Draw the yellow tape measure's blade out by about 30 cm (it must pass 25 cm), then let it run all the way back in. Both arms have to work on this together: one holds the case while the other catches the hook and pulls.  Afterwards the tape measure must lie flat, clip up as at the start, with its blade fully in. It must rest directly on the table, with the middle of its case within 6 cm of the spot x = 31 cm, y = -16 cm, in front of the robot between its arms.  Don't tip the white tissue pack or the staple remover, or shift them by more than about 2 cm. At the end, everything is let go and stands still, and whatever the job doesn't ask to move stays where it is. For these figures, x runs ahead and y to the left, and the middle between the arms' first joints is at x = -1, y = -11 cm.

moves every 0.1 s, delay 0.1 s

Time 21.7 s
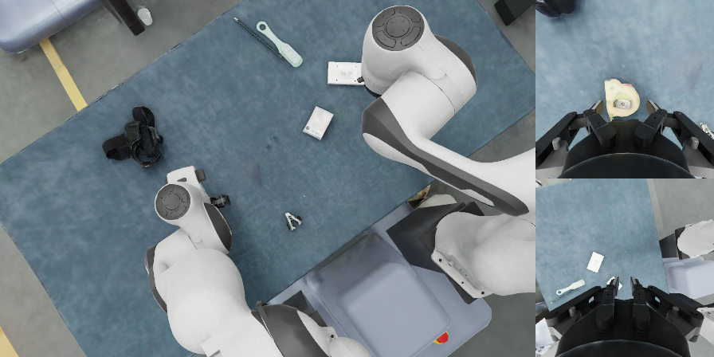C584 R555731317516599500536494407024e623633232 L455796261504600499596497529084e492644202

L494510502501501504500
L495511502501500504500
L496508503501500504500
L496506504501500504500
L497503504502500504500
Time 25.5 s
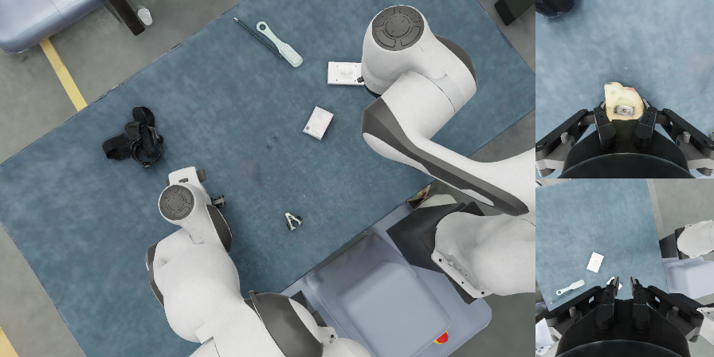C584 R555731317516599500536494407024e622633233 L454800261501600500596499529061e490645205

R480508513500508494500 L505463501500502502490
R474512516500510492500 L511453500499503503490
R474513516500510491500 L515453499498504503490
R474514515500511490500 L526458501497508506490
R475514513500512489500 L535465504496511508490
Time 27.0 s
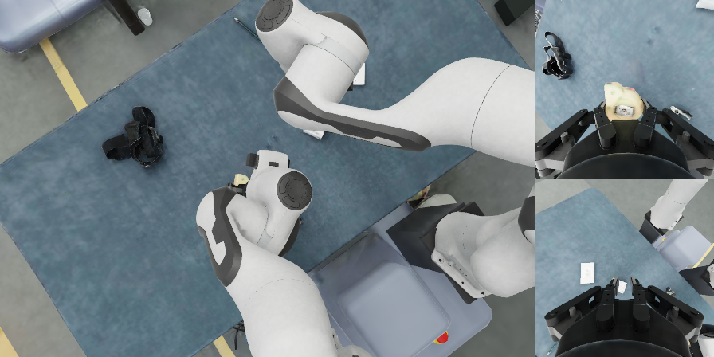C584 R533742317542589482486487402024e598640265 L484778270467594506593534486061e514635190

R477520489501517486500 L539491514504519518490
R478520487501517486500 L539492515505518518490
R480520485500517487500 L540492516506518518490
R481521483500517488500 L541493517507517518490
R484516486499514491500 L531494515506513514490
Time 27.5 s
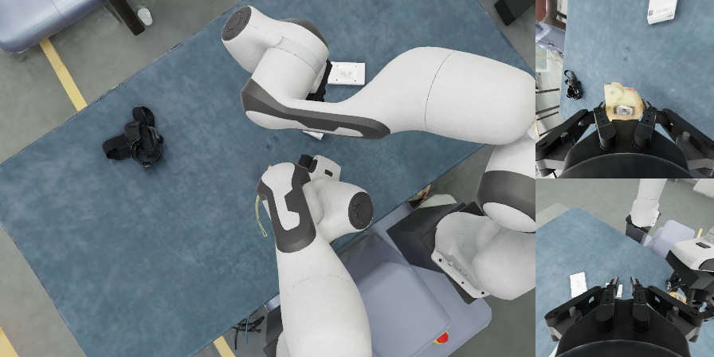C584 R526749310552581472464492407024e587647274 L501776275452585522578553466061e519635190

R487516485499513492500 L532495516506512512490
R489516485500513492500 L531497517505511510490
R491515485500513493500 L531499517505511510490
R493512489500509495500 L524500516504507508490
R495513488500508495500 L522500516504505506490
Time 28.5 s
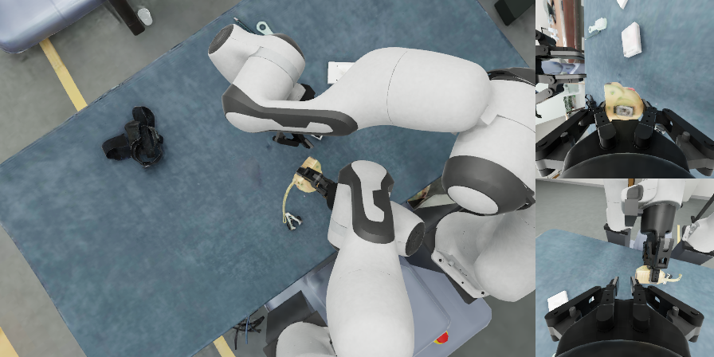C584 R522759300556572459442498419024e579655280 L521775280445572542558569457061e524635193

R503510493500504498500 L507500511
R504510493500503499500 L504500510
R505510492 L503500510
R505509493 L503500510
R503508495 L503500510
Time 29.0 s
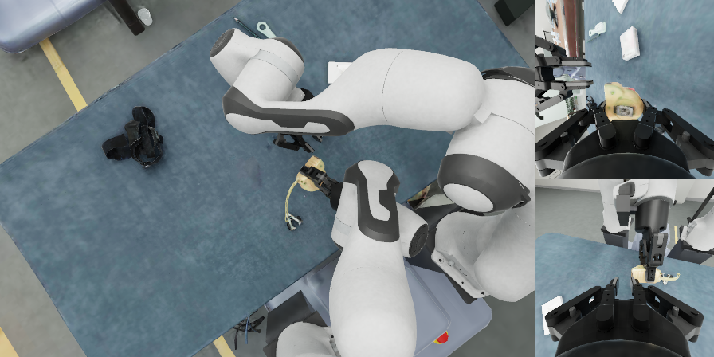C584 R524761298557569456440499420024e578656280 L522775281445571544556570456061e524636194

R501506496 L503500508
R500506497502502501500 L503501505
R500505498502502501500 L501501502
R500505498
R500505498
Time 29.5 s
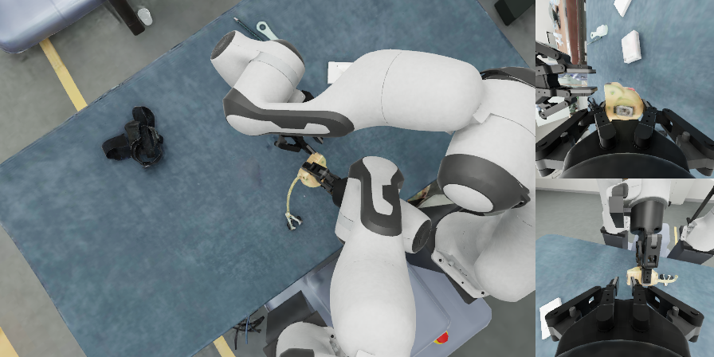C584 R524762297557569456439500421024e578656280 L523775283444570544556571457061e523636196

R500503499
hold
hold
R501497500
R501497500
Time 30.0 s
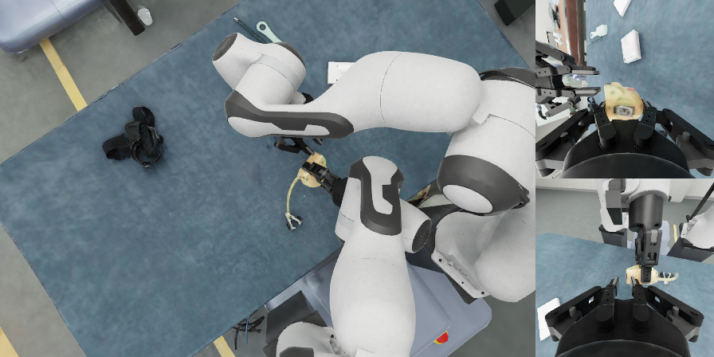C584 R524764297556570456438500421024e578656280 L523775283444570544556571457061e523637197

hold
hold
hold
hold
hold
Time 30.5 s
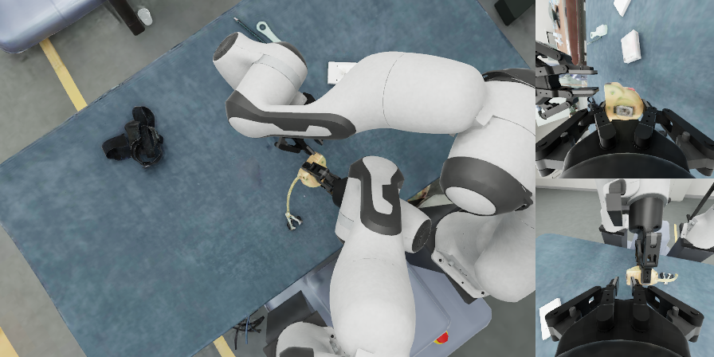C584 R524763297556570457438500421024e579655279 L523775283444570544556571457061e523636197

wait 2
R501502499
R502504497
R504505496
R505506495
R505506495
R505505495
R505504495
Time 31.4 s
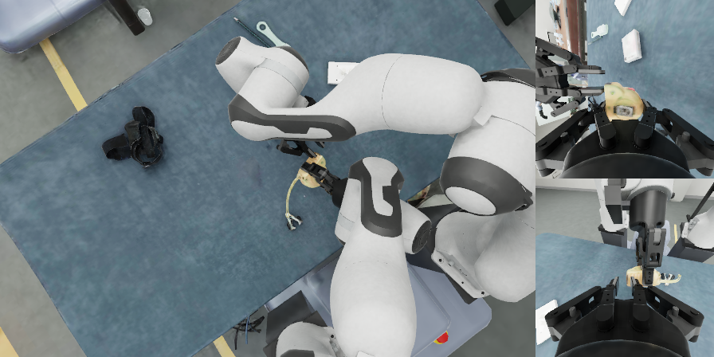C584 R525766295556570456438500421024e579655279 L523775283444570544555571457061e524636196

R506504496
R500500500
R500500500 L501500502
L501500502
L501500502
R500500500500500500476 L501500502
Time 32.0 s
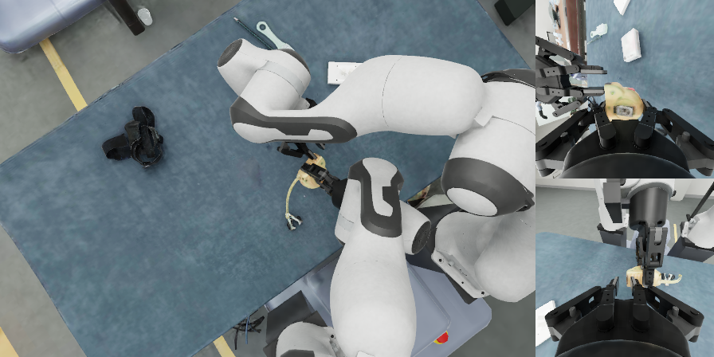C584 R525766295556571456438500421024e579655279 L523775282444570544555571457061e524636196

R500500500500500500476 L501500502
R500500500500500500479 L501499502
R501500501500500500488 L500500502
hold
hold
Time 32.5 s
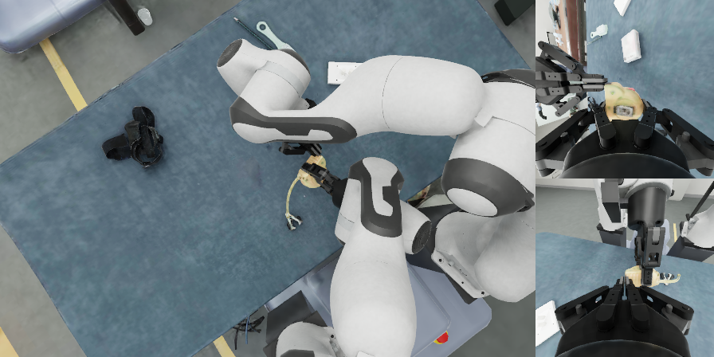C584 R525766295555571456438500422003e579655279 L523775283444570544556571457061e523636196

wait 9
R504501505
R508500509
R515500518
R521500526
R528499535
R532499540
R530499536
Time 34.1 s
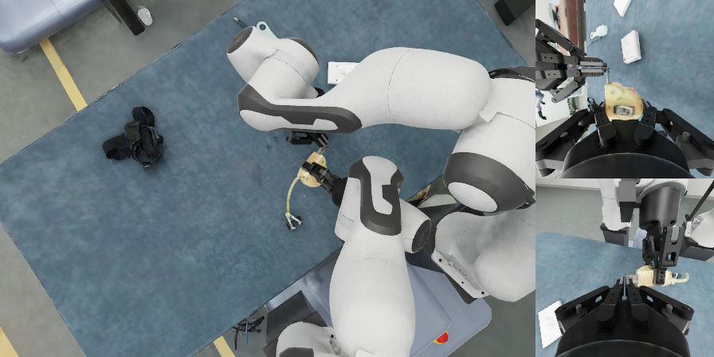C584 R531766303554571455437499422003e581655281 L523775283444570544556571457061e523636197

R530499537
R530498537
R532498539
R533498540
R534498541
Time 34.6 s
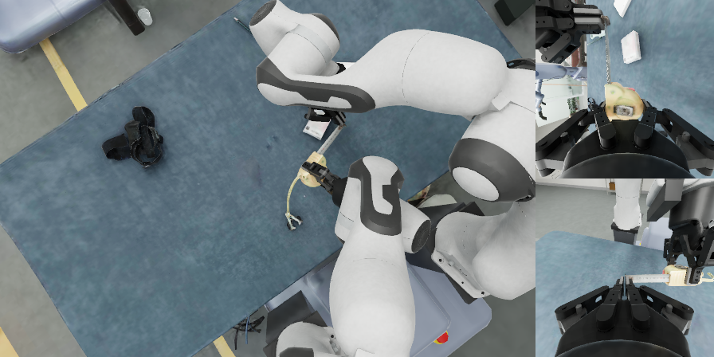C584 R541766315554571455437498422003e584654283 L523775283445570544555571457061e523636197

R533498542 L499499499
R533498542 L498499499
R532498543 L498499498
R532498543 L497500498
R532499543 L497500498
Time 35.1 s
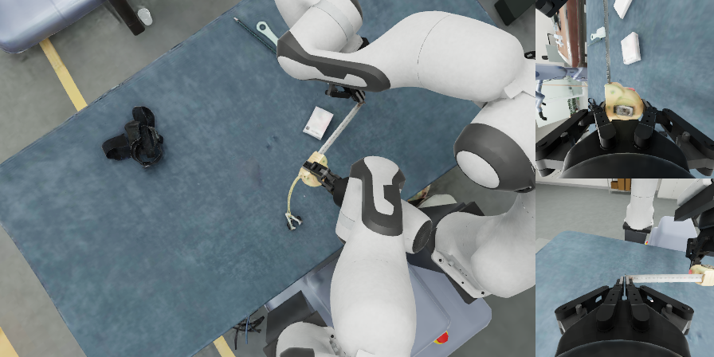C584 R554766330553572455437499423003e588655287 L524775283445570545555571457061e523636196

R532500544500498498497 L497501497
R530501543499498497497 L497501497
R521501532499498497497 L497501497
R519501528499498497497 L497501497
R516501526499498497497 L497501497
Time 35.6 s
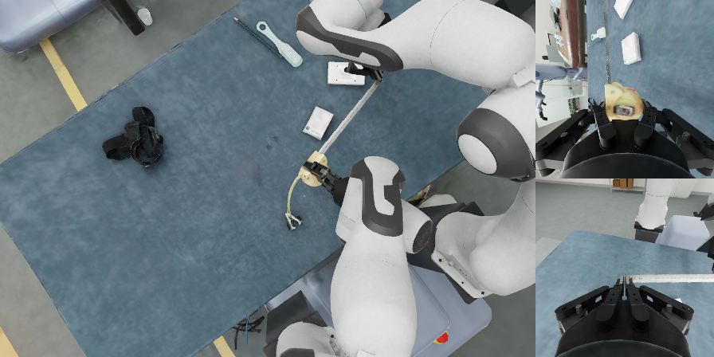C584 R564766342553572456437499422003e590656290 L524775283445570545555571457061e523636196

R516500525499498497497 L497501498
R515500524499499497497 L497500498
R513499520499499497497 L498500498
R511499518499499497497 L498500499
R510499516498499497497
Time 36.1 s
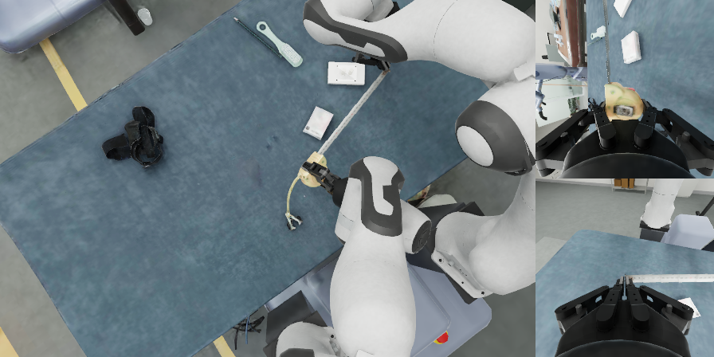C584 R568766348553573456437499422003e591657292 L523775283445570545555571457061e523636196

R510499515498499497497
R510499515498499496497
R511498514498499496497
R511498514498499496497
R509498511498499496497
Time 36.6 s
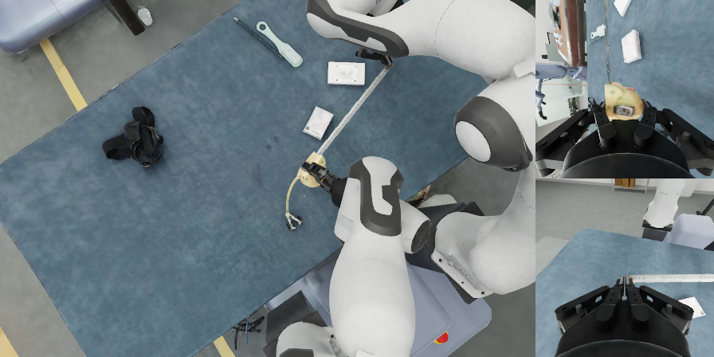C584 R570766351553573456437499422003e591658293 L523775283444570544555571457061e523636196

R508498509498499496497
R507498507499499496497
R506498506499499496497
R505498504498499497497
R503499502
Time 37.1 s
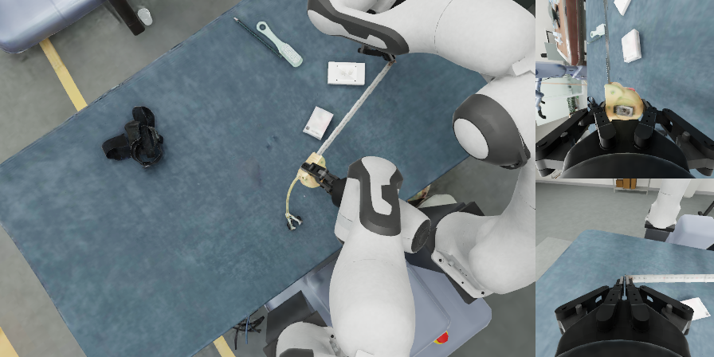C584 R571766354555572457438500422003e591659294 L523775283444571544556571457061e523636196

hold
hold
hold
hold
hold
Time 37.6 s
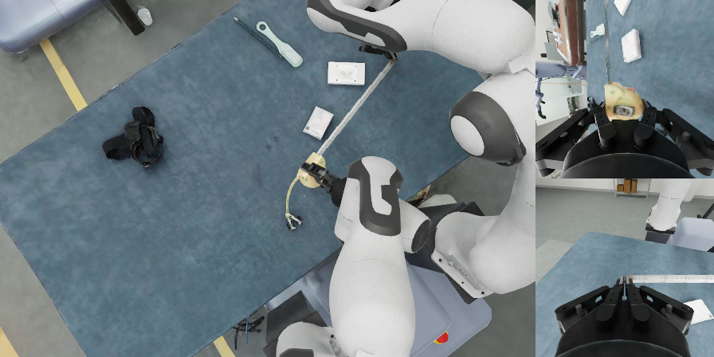C584 R572766354556570456438500421003e591661296 L523775283444571544556571457060e523636196

hold
hold
hold
hold
R500499500501500500540
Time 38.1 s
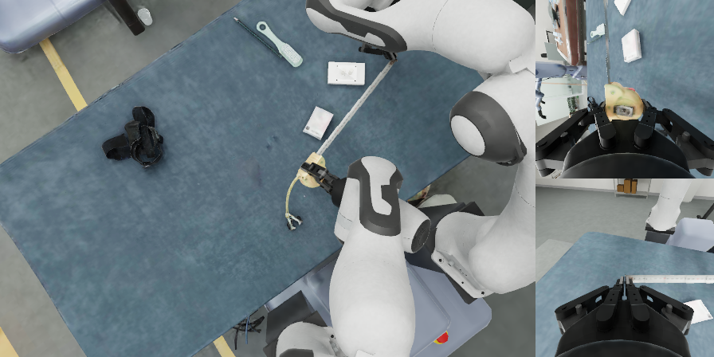C584 R572766354556570456438499421003e591661296 L522775283444570544556571457060e523636196

R500499500501500500540
R497496502501500500540
R494493503501501500540 L502501499
R490484503501501500540 L502501499
R486477503501501501540 L502502499
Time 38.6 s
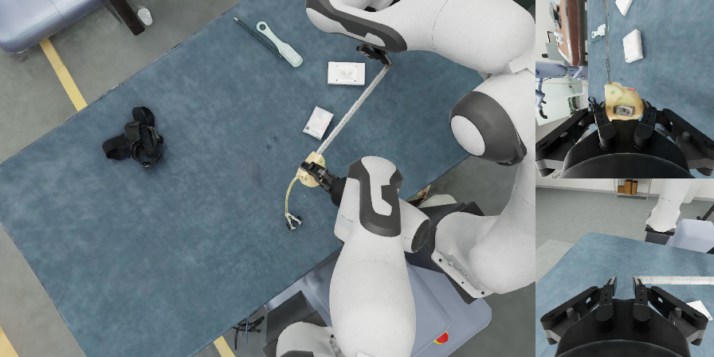C584 R572764354557569455438499421041e591660295 L522774283444570544556571458060e523636196

R485468495502501501540 L503503498
R485462487502501501535 L504504498
R488459476502501501526 L509507496496499495490
R491459467502501502517 L513510495493498490490
R493469469503501502509 L515510496493499489490
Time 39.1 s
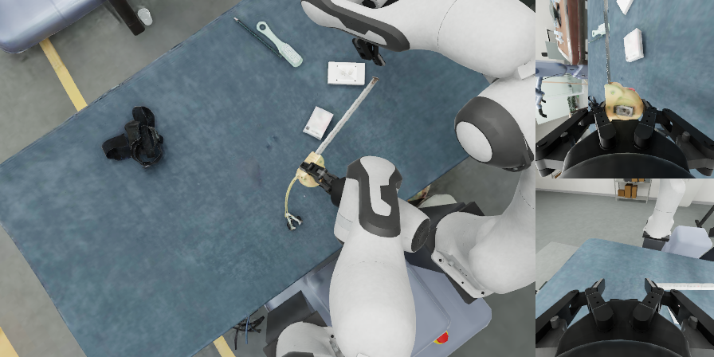C584 R569754351558569455439499421081e592657292 L522775282444571543557570458060e523636196

R496474464502502502500 L516511498490499485490
R499476460502503502500 L515511499488498482490
R500480460502504502500 L515511501486498479490
R500481462503504502500 L514510503486498477490
R498487471503504502500 L513511504486498477490
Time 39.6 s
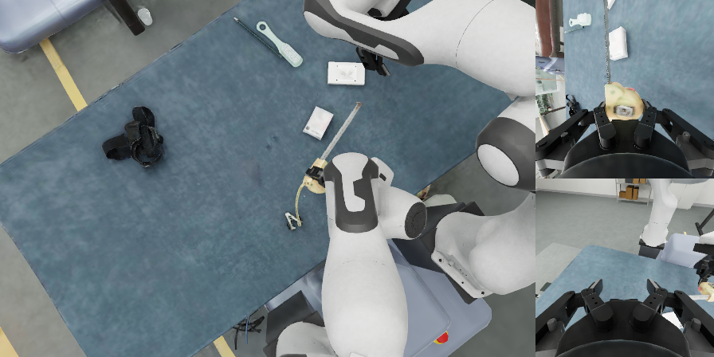C584 R570743341558569456441499420085e595649284 L528779279459587527574549454060e522636196

R496493479503504502500 L513512504487498476490
R494498485502504502500 L514514504487498476490
R493501489502504502500 L514517503487498476490
R492502491502504502500 L514521503487498476490
R491501492503504502500 L514523504488499477490
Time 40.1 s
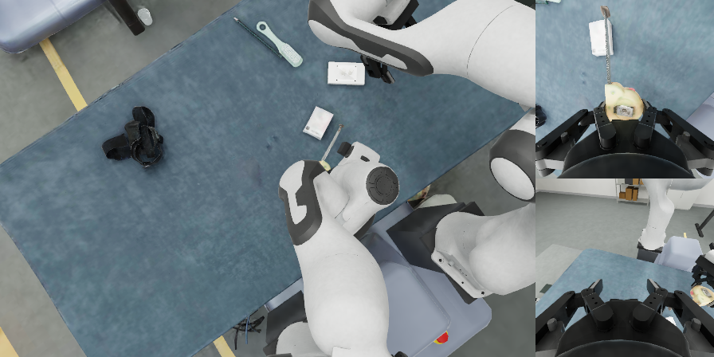C584 R571741337558568456440499420085e597646280 L530782277481598509586521454060e519637198

R493500494503503502500 L514527507493500482490
R495500497503502502500 L513529510496501487490
R498501500 L512528510499502491490
R500501502 L511526510500502493490
R501502502 L507522511501503496490
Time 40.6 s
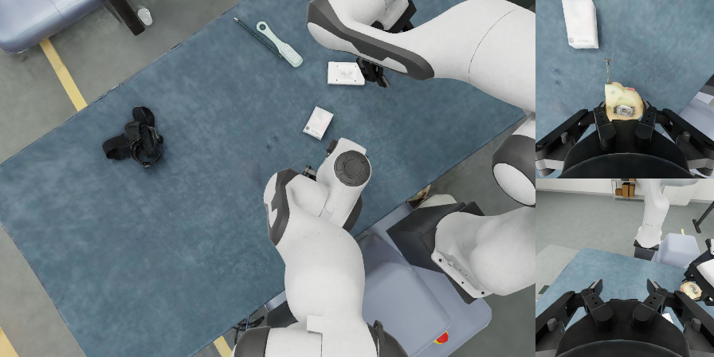C584 R569741335556571456438500422085e597645278 L533791276498600499590502456060e513641206

R501502502 L505519511502503497490
L506517511502503498490
L506514511502502498490
L506514510
L506514510
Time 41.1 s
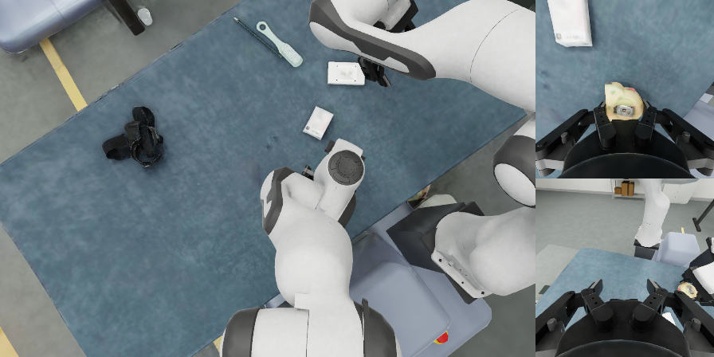C584 R569742335555571456438500422085e597645278 L533796276499600498589500454060e510643211

L505514510
L505511510
L505509509
L505507509
L505505509
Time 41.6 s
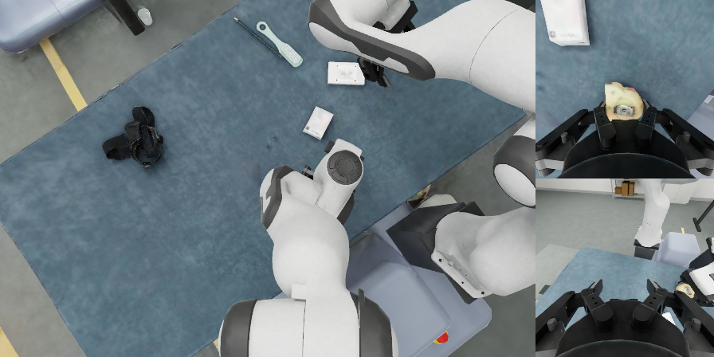C584 R569742335555571456438500422085e597645278 L533798276499600498589500454060e510645214

L505505509
L505505509
L504505507
L503504505
L502503503
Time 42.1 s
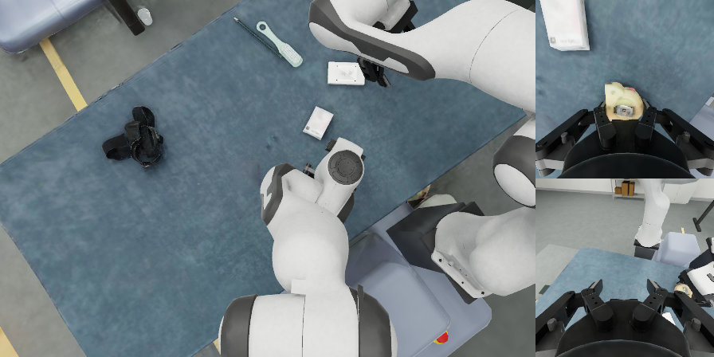C584 R569742335555571456438500422085e597645278 L534799278500600500589500453060e510646215

hold
hold
hold
hold
L499498499500500501524
